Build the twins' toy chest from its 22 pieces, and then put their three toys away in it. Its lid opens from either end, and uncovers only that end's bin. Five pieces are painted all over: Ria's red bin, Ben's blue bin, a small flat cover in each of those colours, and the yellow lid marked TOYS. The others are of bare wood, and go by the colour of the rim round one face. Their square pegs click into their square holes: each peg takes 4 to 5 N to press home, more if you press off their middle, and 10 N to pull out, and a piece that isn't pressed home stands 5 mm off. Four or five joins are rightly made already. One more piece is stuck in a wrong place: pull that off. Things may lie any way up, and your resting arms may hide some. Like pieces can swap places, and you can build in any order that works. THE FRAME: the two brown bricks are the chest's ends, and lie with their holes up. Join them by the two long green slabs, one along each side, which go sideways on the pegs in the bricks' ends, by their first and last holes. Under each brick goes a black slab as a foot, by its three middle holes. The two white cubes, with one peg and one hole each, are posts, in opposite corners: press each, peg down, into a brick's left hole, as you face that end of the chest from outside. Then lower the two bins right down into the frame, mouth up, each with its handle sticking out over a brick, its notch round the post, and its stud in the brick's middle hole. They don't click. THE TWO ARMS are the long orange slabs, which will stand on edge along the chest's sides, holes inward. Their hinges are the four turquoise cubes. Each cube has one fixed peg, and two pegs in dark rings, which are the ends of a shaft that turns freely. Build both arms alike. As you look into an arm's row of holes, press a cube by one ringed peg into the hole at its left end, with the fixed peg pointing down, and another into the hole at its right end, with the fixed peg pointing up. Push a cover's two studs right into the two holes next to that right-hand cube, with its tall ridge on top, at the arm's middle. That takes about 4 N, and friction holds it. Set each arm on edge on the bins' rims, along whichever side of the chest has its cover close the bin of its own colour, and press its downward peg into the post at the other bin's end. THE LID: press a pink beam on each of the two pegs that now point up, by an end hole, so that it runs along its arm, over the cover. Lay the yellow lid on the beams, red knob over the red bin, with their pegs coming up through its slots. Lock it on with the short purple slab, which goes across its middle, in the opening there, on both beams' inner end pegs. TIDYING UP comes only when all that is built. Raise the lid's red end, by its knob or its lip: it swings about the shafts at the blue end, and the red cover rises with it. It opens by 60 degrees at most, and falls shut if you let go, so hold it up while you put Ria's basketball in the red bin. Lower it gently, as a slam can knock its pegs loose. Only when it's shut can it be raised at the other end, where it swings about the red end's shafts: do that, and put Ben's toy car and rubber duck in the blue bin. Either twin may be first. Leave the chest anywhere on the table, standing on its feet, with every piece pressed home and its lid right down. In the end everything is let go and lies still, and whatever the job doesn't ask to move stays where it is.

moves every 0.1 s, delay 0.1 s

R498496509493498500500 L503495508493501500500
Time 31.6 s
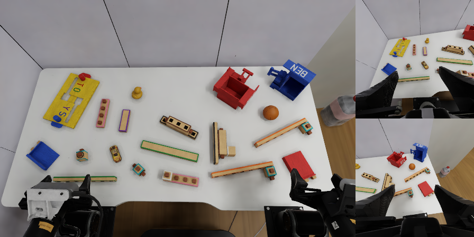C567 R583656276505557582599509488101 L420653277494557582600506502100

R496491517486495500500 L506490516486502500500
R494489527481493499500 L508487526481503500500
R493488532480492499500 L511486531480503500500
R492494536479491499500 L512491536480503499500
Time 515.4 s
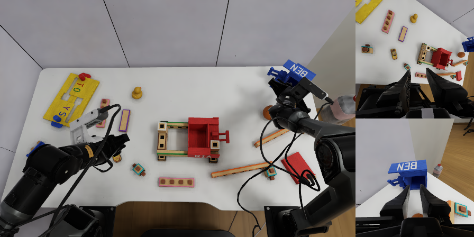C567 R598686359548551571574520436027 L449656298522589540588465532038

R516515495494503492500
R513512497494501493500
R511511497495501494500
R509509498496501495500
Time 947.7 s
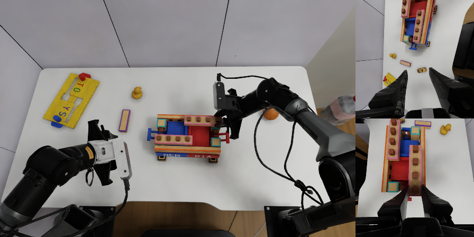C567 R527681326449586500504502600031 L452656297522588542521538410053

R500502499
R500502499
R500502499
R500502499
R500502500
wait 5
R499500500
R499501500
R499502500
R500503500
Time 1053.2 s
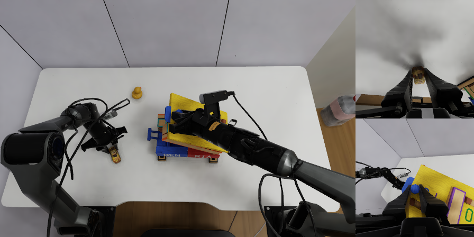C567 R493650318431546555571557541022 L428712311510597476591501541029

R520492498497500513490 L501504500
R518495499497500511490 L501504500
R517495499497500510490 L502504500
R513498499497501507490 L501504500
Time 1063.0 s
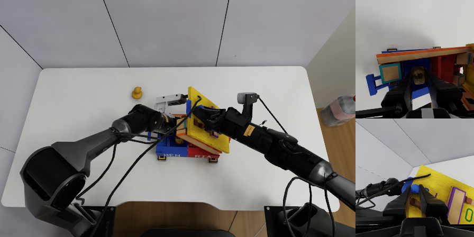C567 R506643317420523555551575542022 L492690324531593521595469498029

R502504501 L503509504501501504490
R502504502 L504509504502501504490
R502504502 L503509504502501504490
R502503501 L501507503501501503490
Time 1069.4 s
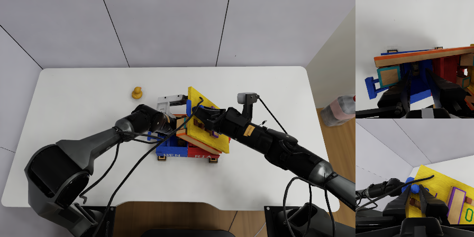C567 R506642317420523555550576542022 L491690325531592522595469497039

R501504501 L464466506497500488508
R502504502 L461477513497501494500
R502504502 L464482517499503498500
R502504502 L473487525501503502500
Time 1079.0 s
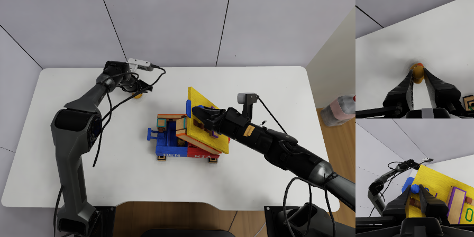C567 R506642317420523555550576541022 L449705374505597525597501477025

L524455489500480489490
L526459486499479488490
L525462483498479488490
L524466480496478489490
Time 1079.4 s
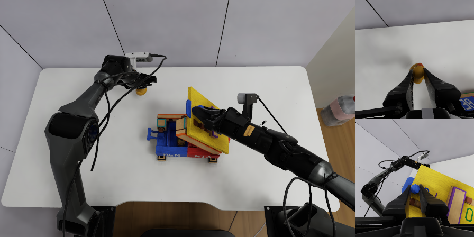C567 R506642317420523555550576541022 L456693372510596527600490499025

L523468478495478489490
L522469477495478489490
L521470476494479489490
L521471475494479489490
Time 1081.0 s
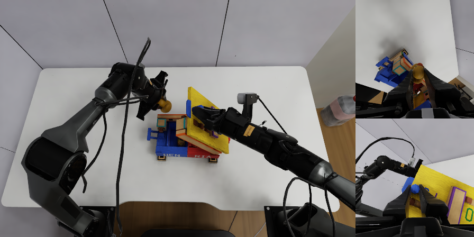C567 R506642317420523555550576541022 L479674340527596513546476586025

L503496472489488499490
L502497474491489500490
L501498475491491501490
L500498475491490501490
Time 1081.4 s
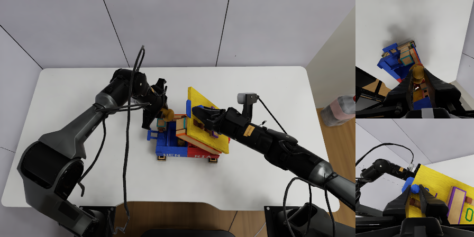C567 R506642317420523555550576541022 L481675331527596506530485594025

L500497479492492501490
L499497482494494501490
L499497484494496501490
L499497484495496501490
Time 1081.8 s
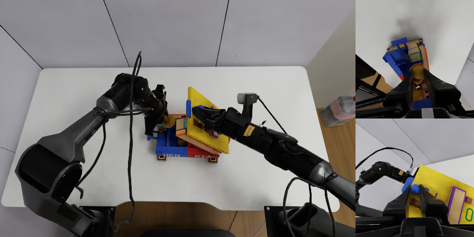C567 R506642317420523555550576541022 L481677326527596502521492597025

L499497485495496501490
L499496485495496501490
L498496486495497501490
L498496487496498501490
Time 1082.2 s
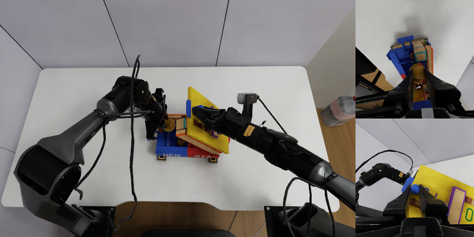C567 R506642317420523555550576541022 L481678323527596499516497599025

L499495490497499501490
L499494492
L499494493
L499494494
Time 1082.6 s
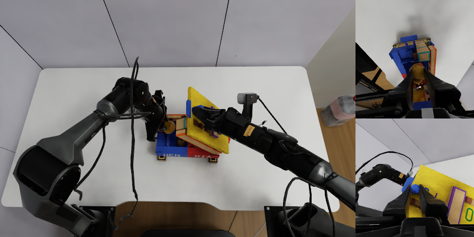C567 R506642317420523555550576541022 L481678322527596497513499599025

L499494494
L499494494
L499494494
L499494494
L499494494
L499494495
L499496498
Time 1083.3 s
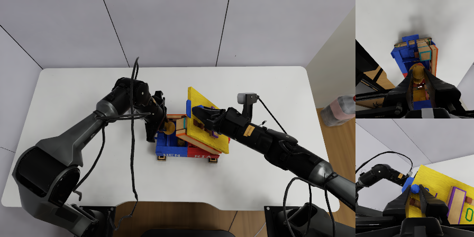C567 R506642317420523555550576541022 L481677320526596496514500599025

L500497500
L500498501
L500498501
L500498501
L500498501
L500498501
L500498501
L500498501
L500498501
hold
L500499502
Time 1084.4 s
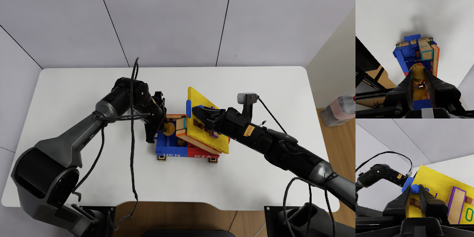C567 R506642317420523555550576541022 L481677319526596496514501599025

hold
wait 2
L506509501499501503490
L512518501498501505490
L516526500497501507490
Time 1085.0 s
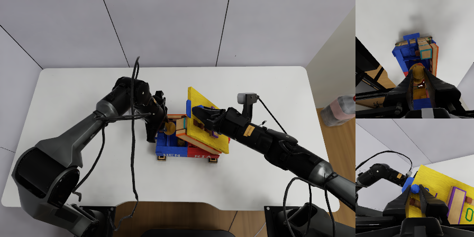C567 R506642317420523555550576541022 L482677320526597496514501599025

L516531500496501508490
L513532499497500506490
L509531499499500504490
L505525500
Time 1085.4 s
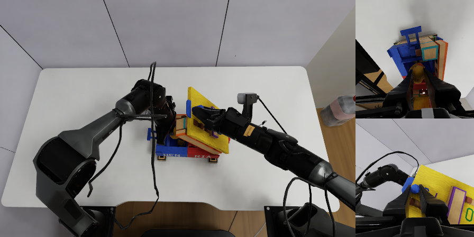C567 R506642317420523555550576541022 L487685319518598491516506599025

L503523499501499502490
L501522498
L500521497
L499519497500499502490
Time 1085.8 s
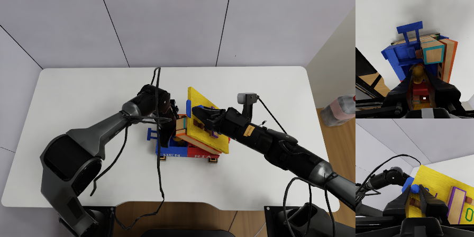C567 R506642317420523555550576541022 L488690319517598492515505599025

L499518498
L499514498
L499515498
L499515498500499501490
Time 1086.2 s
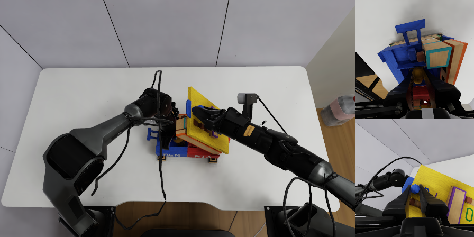C567 R506642317420523555550576541022 L488693318516598493515505599025

L499516497
L499514498
L498511498
L498509498
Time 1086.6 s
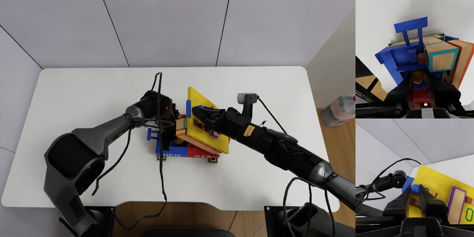C567 R506642317420523555550576541022 L489695318516598493514504599025

L498508498
L498508498
L498508498
L498508499
L499507499
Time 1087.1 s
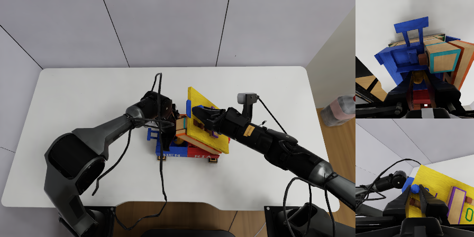C567 R506642317420523555550576541022 L488696318516598493514505599025

L499505499
L499503500
L499503500
L499502500
L499502500
L499502500
L499502500
L499502500
L499502500
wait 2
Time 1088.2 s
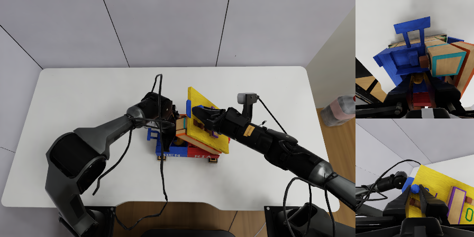C567 R506642317420523555550576541022 L488697318516599493514505599025

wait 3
L500500500500500500514
L500500500500500500507
L500500500500500500505
hold
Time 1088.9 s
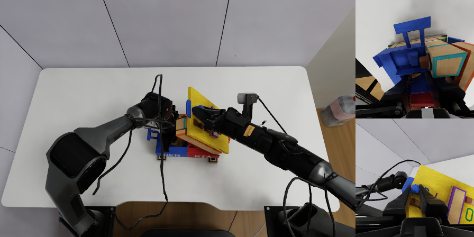C567 R506642317420523555550576541022 L488697318516599493514505599033

hold
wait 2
L498484503499501499500
L497468506
L486451509501502496500
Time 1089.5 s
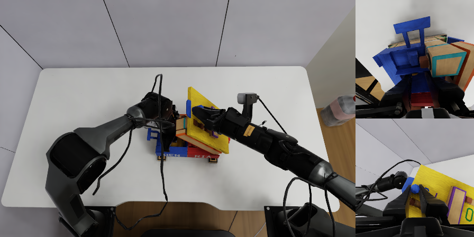C567 R506642317420523555550576541022 L488696318516598492514505599032

L474439510505503493500
L459442513510506493500
L452449515513509495500
L451464512512510498500
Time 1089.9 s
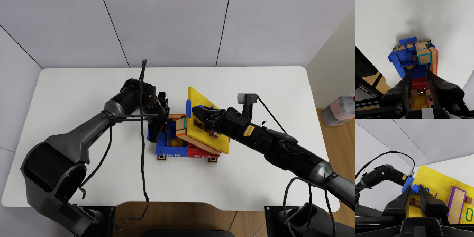C567 R506642317420523555550576541022 L479679322521598499518497598032

L454474509511510501500
L457478507511510502500
L470484504508507502500
L469485503508508503500
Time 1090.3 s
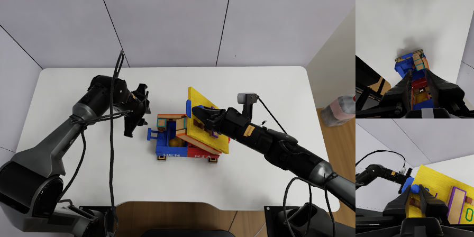C567 R506642317420523555550576541022 L465671326521597509527485595032

L465485503509508505500
L459483503511510506500
L469486503509507505500
L468486501509508506500
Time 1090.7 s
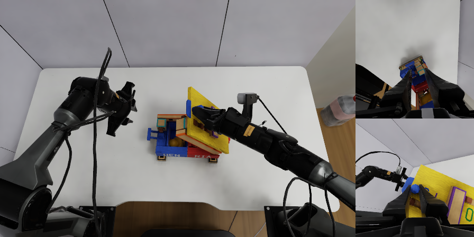C567 R506642317420523555550576541022 L454667327518597516535479591032

L465486500509508507500
L459484500511510508500
L456483499512510509500
L459484498511510510500
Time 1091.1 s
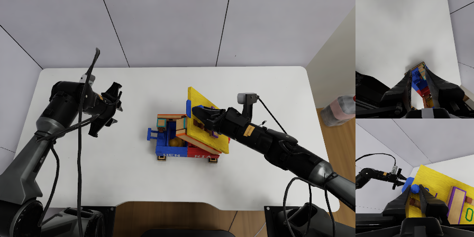C567 R506642317420523555550576541022 L442664326512597523545474586032

L465485497510509509500
L472487498508507507500
L477489498507506506500
L481490498506505506500
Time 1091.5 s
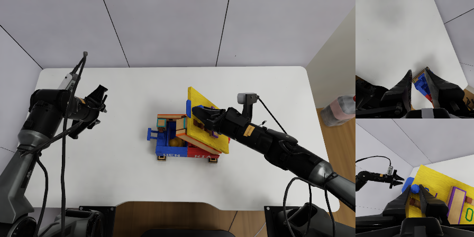C567 R506642317420523555550576541022 L431660324506595529554472579032

L484491498505504505500
L486492498505504504500
L488493498505503504500
L489493499504503504500
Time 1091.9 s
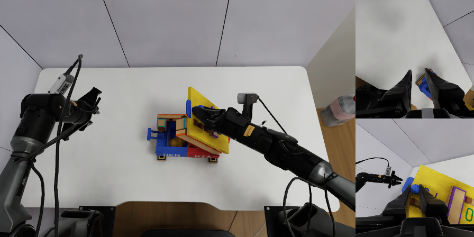C567 R506642317420523555550576541022 L427659323502595532559473576032

L490492500504502503500
L490492500504502503500
L492493499504502503500
L495494500503502502500
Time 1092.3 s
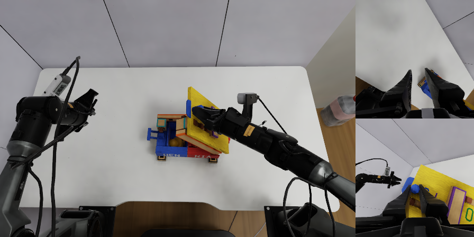C567 R506642317420523555550576541022 L424658322500594534561473574032

L497495501503501501500
L498495502
L498495502
L498494502
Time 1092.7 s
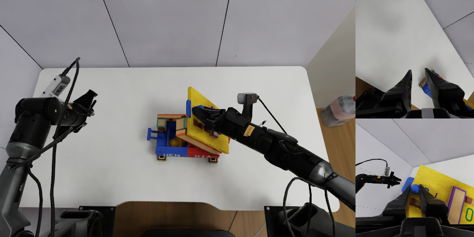C567 R506642317420523555550576541022 L423658322499594534562474574032

L498495501
L498495501
L499495501
L499495502
L499494502
L499494502
L499494502
L499494502
L499494502
L499495502
L499496502
L500497501
L500498501
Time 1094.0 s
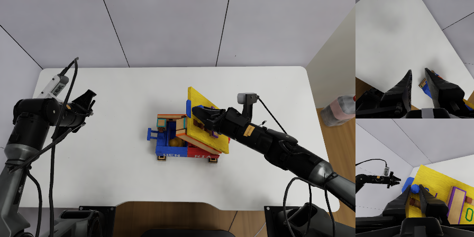C567 R506642317420523555550576541022 L423657322499593536563473573032

L501498501
L501498501
L500498501
L500498501
L501498501
L501498501
L501498501
R493503500499500496490 L501498501
R487505501499500492490 L501498501
R478511502499501486490
R472515503498501482490
R468520504498501478490
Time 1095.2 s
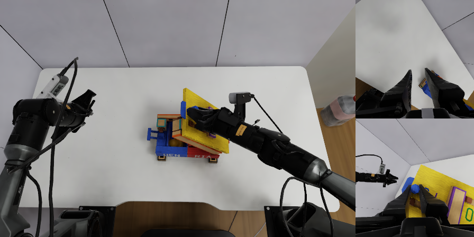C567 R501645317423531555558571541022 L423657322499593536563473573032

R466522505498501478490
R467525504497501477490
R468528503496500476490
R479519501496500484490
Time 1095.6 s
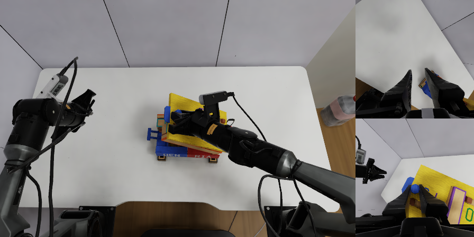C567 R490653318434551555575553541022 L423657322499593536563472573032

R483518501497501487490
R485517501498502488490
R485517501498502488490
R487516500499501489490
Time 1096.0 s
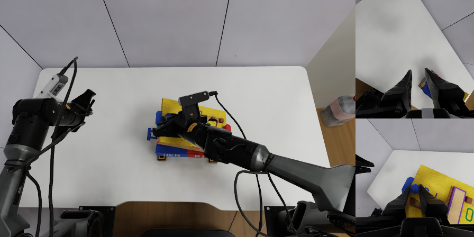C567 R485660318444563554583539540022 L423657322499593536563472573032

R489513500499501491490
R491511499499501493490
R493509499499501495490
R495506499499501497490
